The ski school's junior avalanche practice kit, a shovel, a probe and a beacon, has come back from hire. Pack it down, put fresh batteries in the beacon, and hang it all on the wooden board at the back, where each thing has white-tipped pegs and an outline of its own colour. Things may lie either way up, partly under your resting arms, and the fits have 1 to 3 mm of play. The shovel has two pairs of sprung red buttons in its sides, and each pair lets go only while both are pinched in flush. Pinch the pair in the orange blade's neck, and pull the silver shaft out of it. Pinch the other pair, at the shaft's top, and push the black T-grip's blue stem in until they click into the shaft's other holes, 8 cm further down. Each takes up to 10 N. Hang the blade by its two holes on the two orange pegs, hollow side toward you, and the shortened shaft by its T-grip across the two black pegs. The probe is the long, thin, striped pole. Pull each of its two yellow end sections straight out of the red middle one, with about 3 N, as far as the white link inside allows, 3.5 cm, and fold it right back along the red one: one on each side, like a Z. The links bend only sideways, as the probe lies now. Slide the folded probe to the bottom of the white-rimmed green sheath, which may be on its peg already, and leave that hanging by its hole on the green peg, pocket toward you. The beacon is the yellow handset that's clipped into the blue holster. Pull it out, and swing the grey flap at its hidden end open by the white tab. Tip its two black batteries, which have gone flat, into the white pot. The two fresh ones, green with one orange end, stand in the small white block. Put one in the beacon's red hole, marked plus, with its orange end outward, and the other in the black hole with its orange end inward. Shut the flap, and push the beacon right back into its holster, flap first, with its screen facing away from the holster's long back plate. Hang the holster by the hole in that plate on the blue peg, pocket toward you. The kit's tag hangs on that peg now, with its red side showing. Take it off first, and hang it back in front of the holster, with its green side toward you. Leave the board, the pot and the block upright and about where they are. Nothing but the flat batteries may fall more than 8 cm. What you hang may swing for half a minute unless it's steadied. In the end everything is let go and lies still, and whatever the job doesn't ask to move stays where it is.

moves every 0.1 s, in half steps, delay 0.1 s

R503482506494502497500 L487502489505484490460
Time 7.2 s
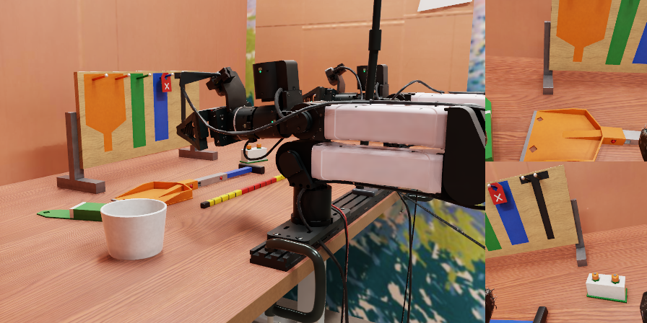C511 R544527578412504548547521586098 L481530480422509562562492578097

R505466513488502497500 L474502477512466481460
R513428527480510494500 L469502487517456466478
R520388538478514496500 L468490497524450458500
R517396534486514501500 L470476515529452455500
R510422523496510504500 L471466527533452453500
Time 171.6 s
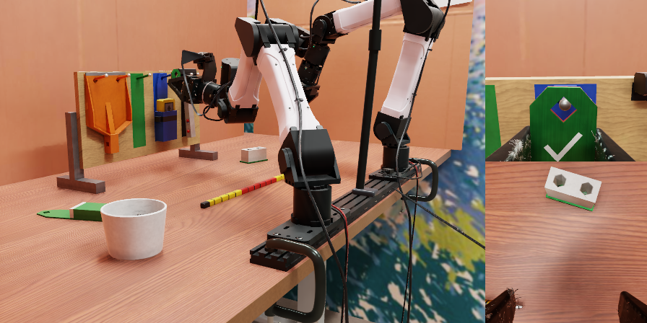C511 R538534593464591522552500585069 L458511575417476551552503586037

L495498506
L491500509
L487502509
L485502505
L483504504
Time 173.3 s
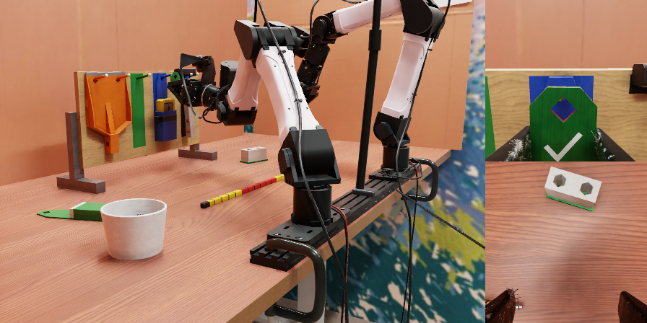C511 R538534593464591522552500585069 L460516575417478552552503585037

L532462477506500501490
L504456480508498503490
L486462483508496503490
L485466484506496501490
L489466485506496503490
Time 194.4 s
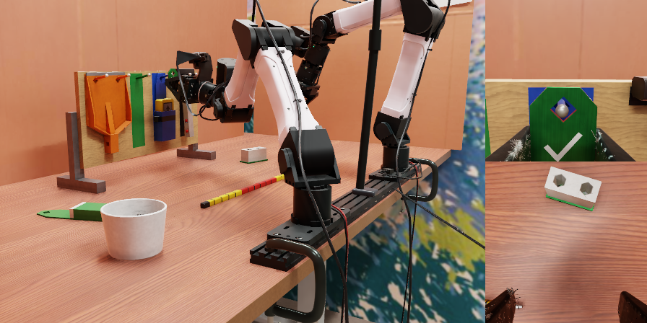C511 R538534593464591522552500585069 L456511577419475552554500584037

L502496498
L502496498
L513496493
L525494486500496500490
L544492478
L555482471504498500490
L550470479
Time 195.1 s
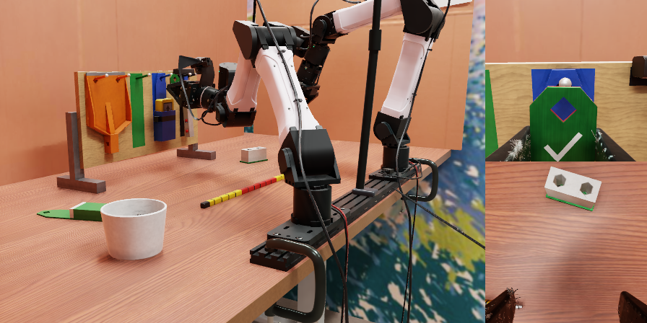C511 R538534593464591522552500585069 L460515575418478553554502584037

L533464489508500503490
L501468494506498503490
L482474496504496502490
L484474496504496500490
L486472497506496503490
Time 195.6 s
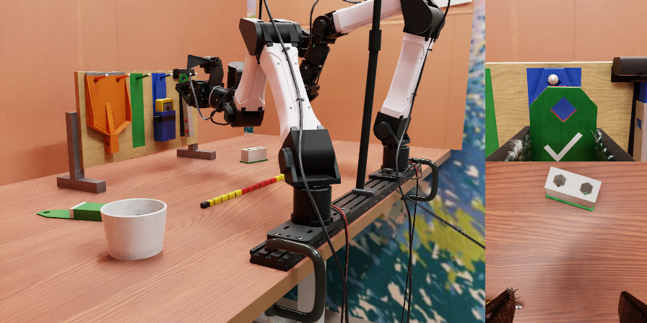C511 R538534593464591522552500585069 L463515575419478554555503584037

L492468499508498503490
L498468502508498503490
L498468502508498503490
L498468502508498503490
L498470500508498503490
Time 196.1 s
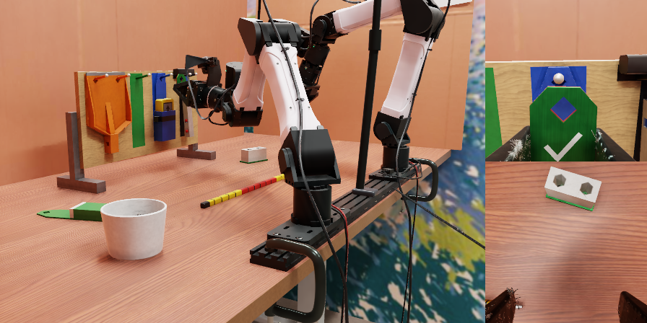C511 R538534593464591522552500585069 L462513575419477553554502584037

L498478498
L498486498
L498490498
L498492496
L498494496
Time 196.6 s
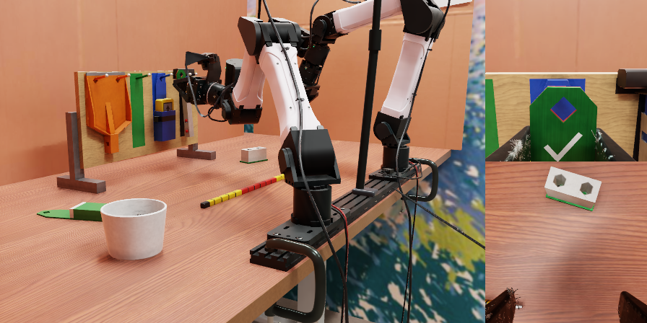C511 R538534593464591522552500585069 L462511575419475553554501584037

L498496498
hold
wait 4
L496496502
L490496503500502500490
L483498506
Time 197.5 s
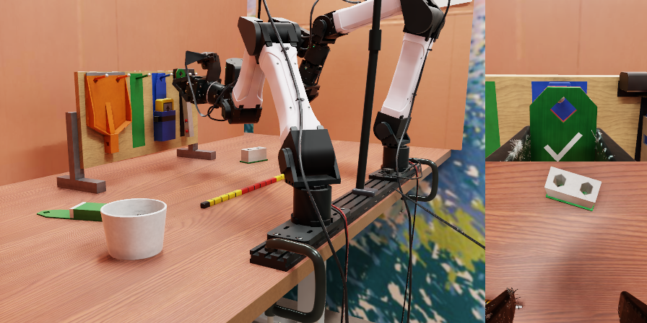C511 R538534593464591522552500585069 L461510575418475552553500585037

L479502508
L483506512
L490512515496506500490
L496518516496506500490
L498524516494506497490
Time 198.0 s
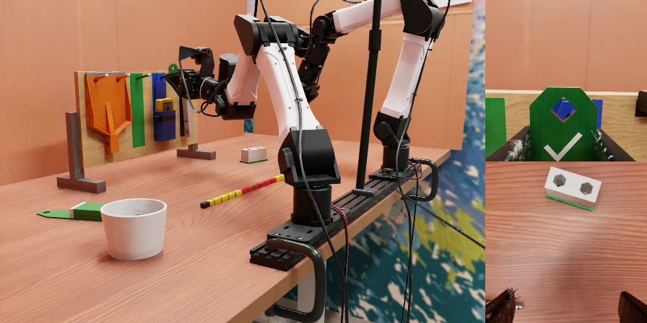C511 R538534593464591522552500585069 L457507574417473550552499586037

L500528516494506497490
L501528514494506497490
L503528514494506497490
L503528514494506497490
L503528514494506497490
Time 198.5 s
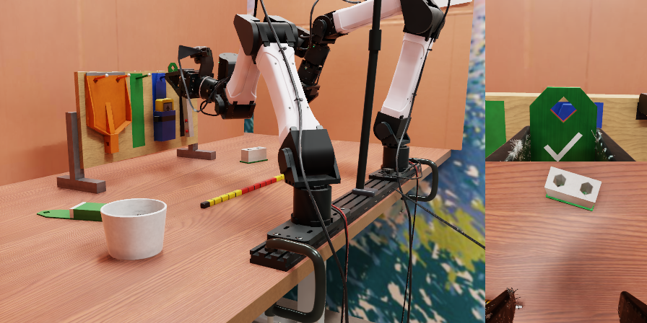C511 R538534593464591522552500585069 L457507574417474550552500586037

L503526512496506498490
L501524510
L499524508
L499524506
L498520504
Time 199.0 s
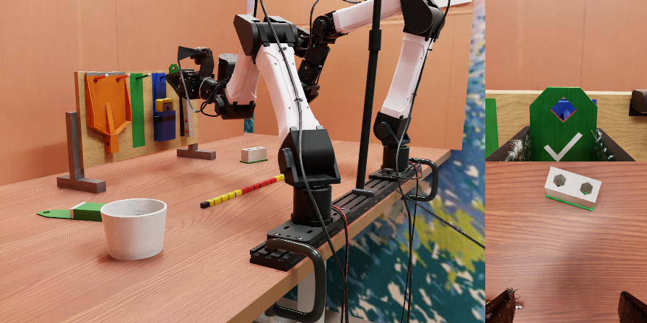C511 R538534593464591522552500585069 L457509576419474552554500584037

L498514502
L498506500
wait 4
L500504502
L498504502
L496506504
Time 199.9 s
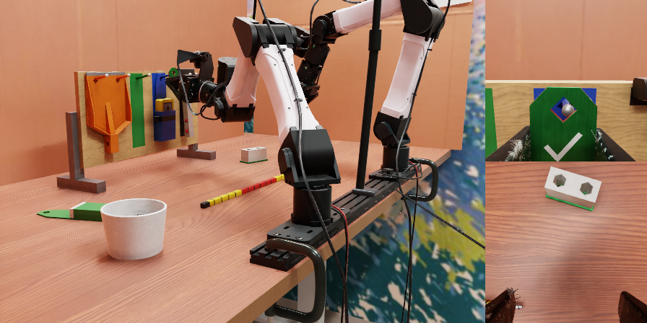C511 R538534593464591522552500585069 L457511576419476553554501584037

L495502506
L493500505
L493498507
L493496505
L491496505
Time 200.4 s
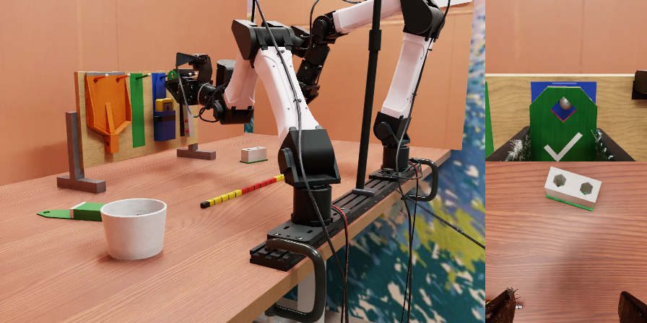C511 R538534593464591522552500585069 L456512577419476553554501584037

L494498503
L494498501
hold
hold
L494498501
L492498503
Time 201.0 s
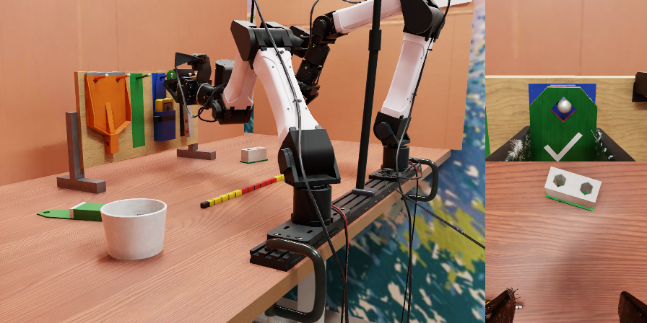C511 R538534593464591522552500585069 L455512578419475553554501584037

L488498503
L485500505500500502490
L485500507
L485500511
L489500509
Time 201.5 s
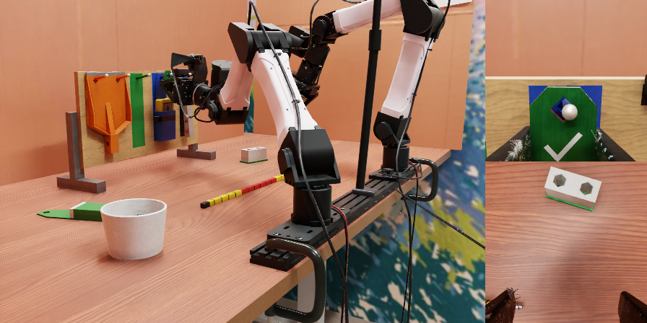C511 R538534593464591522552500585069 L452512579419475553554501584037

L493502507
L495504506
L498504504
hold
hold
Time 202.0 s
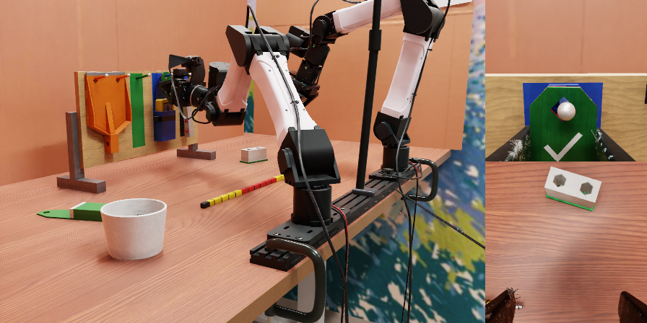C511 R538534593464591522552500585069 L451513580419475553554501584037

hold
R497504490502478504465 L498498500500498500520
R492506477501456508465 L498498500500498500520
R495512465501432512484 L500498498500498500518
R500516456503416514500 L502500496
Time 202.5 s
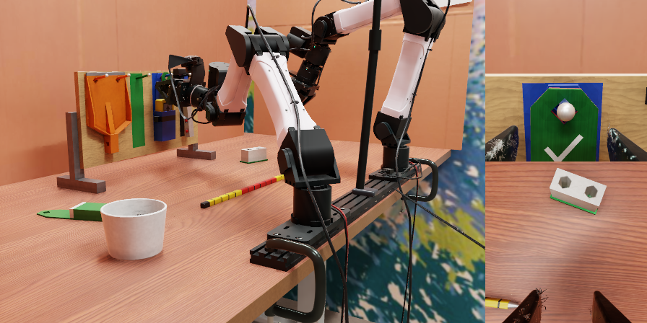C511 R538535592460590517540501592035 L451513580419475553554501584056

R503518454504412519500 L515506489498496500500
R503520454506410519500 L526510480
R504520456508412519500 L553518469
R506522458508412519500 L574526461496502500500
R512530457504414517500 L593516455490518501500
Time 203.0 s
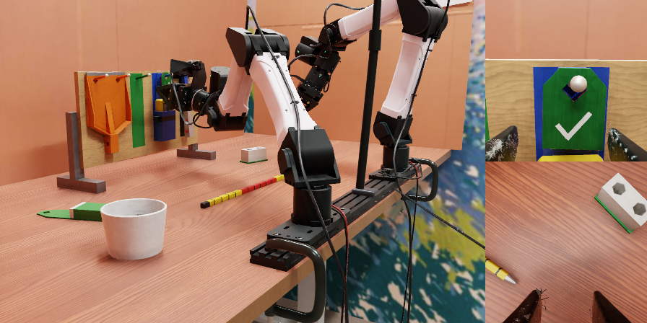C511 R540538587449586497492499600035 L455520576418476552553502585056

R512536457503414514500 L598494447486534503500
R514536457503416514500 L580478427478550502500
R514534459502416516500 L567476416470560501500
R514530463502418518500 L554488405462564500478
R511524467504418519500 L552498399460566500478
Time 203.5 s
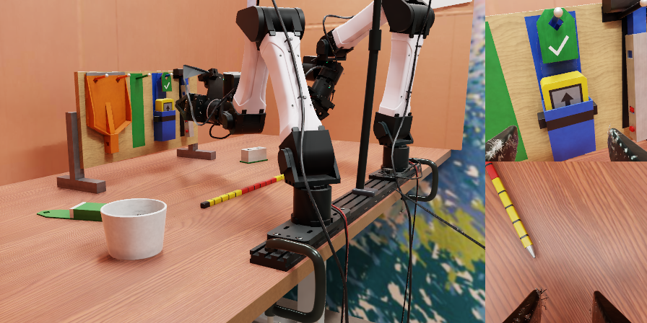C511 R545547580455584469446502584035 L467526561434496575573518565046

R505518472502426520500 L560506397460568502489
R500514476500434518500 L567506396459570506500
R491526473497454514500 L563506396461570510500
R481536468495470510500 L561504393463568512500
R479532468495484506500 L554504397466564515500
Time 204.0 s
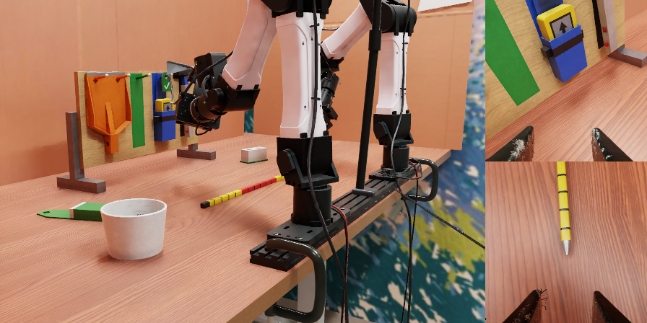C511 R546552576465581453420500560035 L470533536464530588592527529035

R485530464494492503500 L550504402468562517500
R495520469492496501500 L541504410472556519500
R499512474490500499500 L530494421476554524500
R498508478490500499500 L517478431481552528500
R498508480490500499500 L508476437481550530500
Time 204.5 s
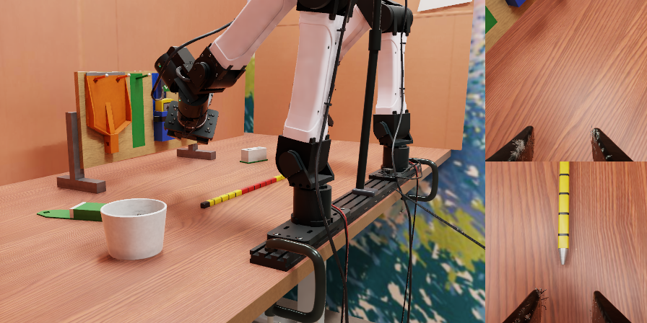C511 R545555574465581453418498557035 L475542513491558581597522494035

R498508480490500499500 L505486432479552532500
R498506480492500499500 L501498428475552530500
R500504484494500501500 L500518416468556523500
R499502490 L503528406460558520500
R498500496 L502530398458556514500
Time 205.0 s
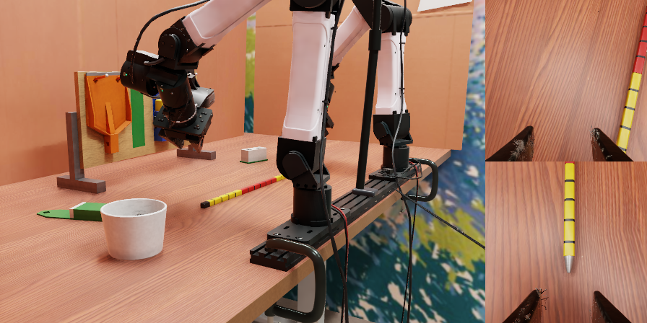C511 R545556571466579450418501557035 L477545494514576564592514463035

L507532390455554506500
L510540421464540500500
L513548453474528499500
L517542486486516499500
L522536504496508498500
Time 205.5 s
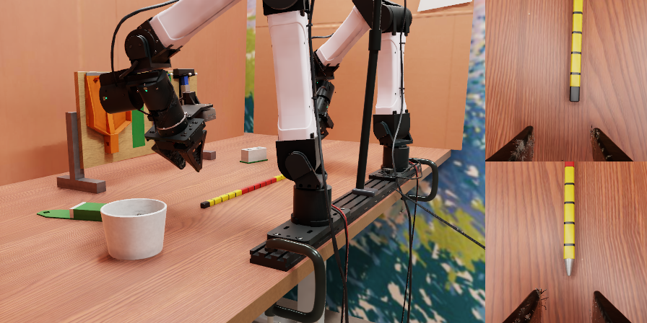C511 R545556571465579449418500557035 L479552479529586541583499444035

L523526508
L528518505498504496500
L526512503498504496500
L524510502
L522510502
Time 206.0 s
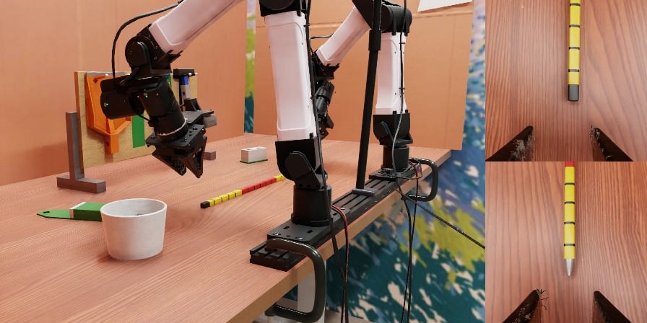C511 R545556571465579449418500557035 L479554480528587541582500443035

L522510500
L516506500
L508502501
L504498500
L502496500
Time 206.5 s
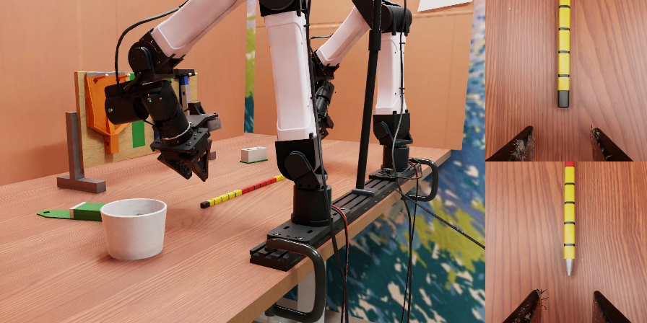C511 R545556571465579449418500557035 L482556480531586540582497442035

L500496500
L498494502
L498496502
hold
hold
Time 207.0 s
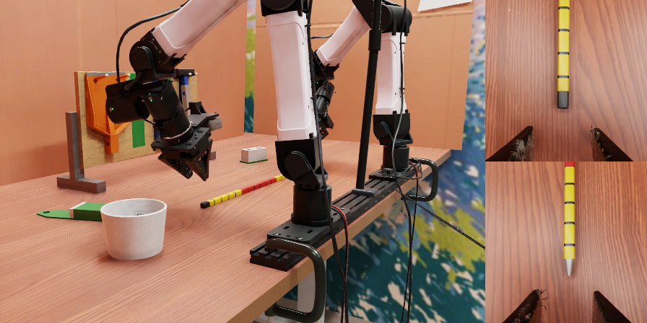C511 R545556571465579449418500557035 L482556480531586540582498442035

hold
R495512493498504498500 L503512506500496498500
R489524487496506496500 L507524513500494496500
R480544474495506493500 L520548522499492494500
R475558465493506493500 L527566529499494494500
R480558462491504493500 L531566527499496490500
R485548464492504495500 L530562521497496488500
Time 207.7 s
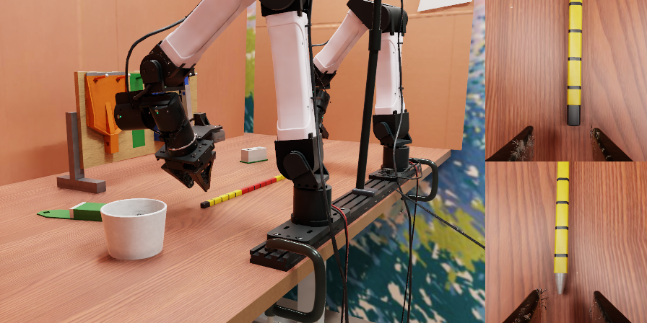C511 R540566567466580451417499556035 L483564485526587541582503443035

R489534473494504497500 L527552515499498488500
R490524477494502497500 L525542511499498490500
R493514485494502497500 L520530506499500490500
R497508492 L516522504499500490500
R498504496 L512516501499500490500
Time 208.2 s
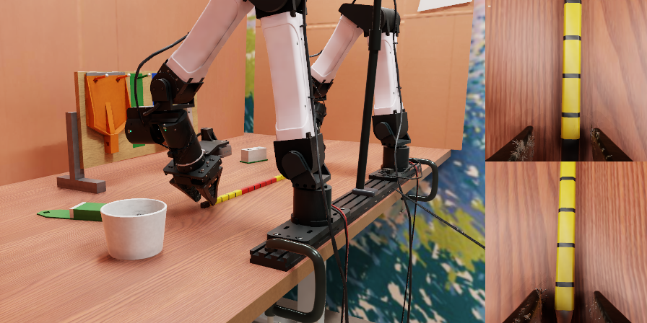C511 R538571564466580450417500556035 L485570487526587541582502443035

R498502496 L512514501499500490500
R500502496 L510514501501500492500
R500502496 L510514501501500492500
R500502496498500500465 L508510501501500492465
R500502496498500500465 L506504501501500494465
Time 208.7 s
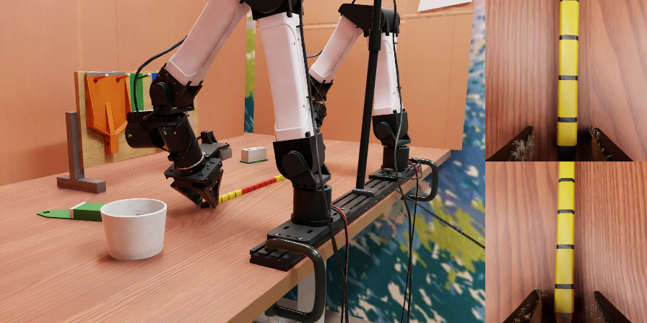C511 R538571563466579449417500556011 L486571488528587541582500443012

R500502498498500500490 L504504498498500498489
R500502500500500500490 L502504500498500498490
R500502500500500500490 L502504498498500498490
L502504498
R507504509504500496490 L495506489496500502490
R512504517509500495490 L490506479489500505490
R519504530513498493490 L477504466487502507490
R526504545517496492490 L466504454483504510490
R530504559519496492490 L453502443483502514490
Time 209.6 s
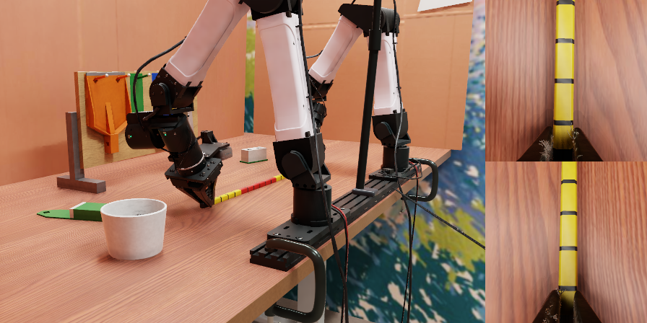C511 R539571563467579449417502556011 L487571486530586540582498443012

R527502573523496492490 L440502440482502518490
R521500576523498494490 L433498441484500519490
R517498576520498496490 L433496445486500519490
R505492555512498501490 L451490469493502511490
R495484532506498505490 L471484491501502506490
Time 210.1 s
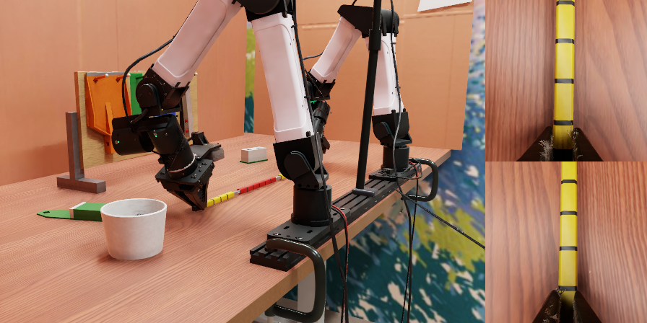C511 R542570569467579449418502557011 L482571481530586541583498445012

R492484517504498504490 L482486500502504504490
R491486513504498504490 L488486501502504504490
R491486513504498504490 L488488503
R490486515503498506490 L486488503
R490486515503498506490 L486488503
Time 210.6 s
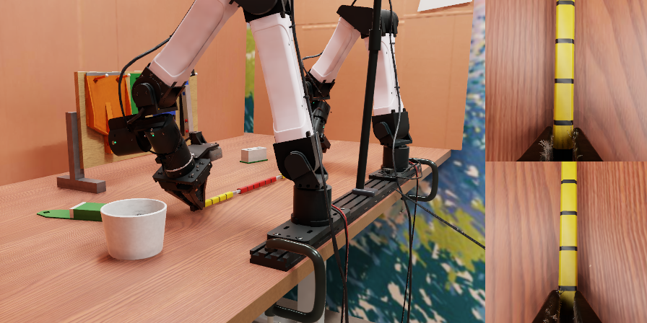C511 R543570569468579448417503556011 L482571480531586540583497444012

R490486515503498506490 L486488503
R488486515503498506490 L486488503
R488486515504498504490 L486488503
R488488515503500506490 L486490503
R491492511 L488492501
R495494508 L492496499
R497496506 L494496497
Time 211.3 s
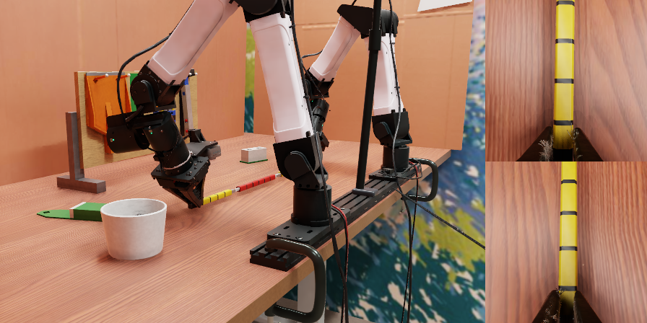C511 R542569570467579449417501555011 L481570481530586540582498442012

R497496506 L496498498
R498498504
R498498504
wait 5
R489496507500502498490 L505498488
R481494514500504496490 L512498481496498502490
R459490524500506496490 L533494473
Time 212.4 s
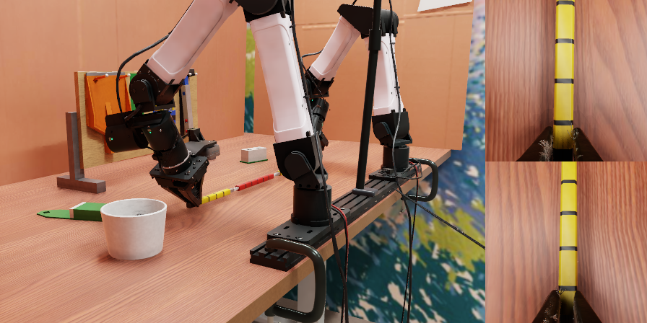C511 R540568572465579450417499556011 L480569481529586542582500443012

R445490525499506494490 L558494466492500499490
R434492518497506492490 L576498467490500495490
R429494511497506492490 L585502476491498493490
R426500501497508492490 L590506487491496491490
R424502494497508492490 L595510497491496489490
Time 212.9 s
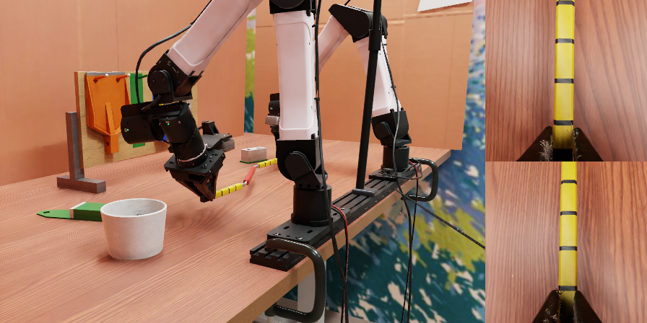C511 R526565576464579450418499557011 L490565477527586543584501446012

R423504482497508492490 L591512511491496487490
R420504474499508494490 L588514521493494487490
R426504460499508494490 L583516530493492487490
R431506451497506494490 L583514536493490485490
R440508440497504492490 L576514546493490485490
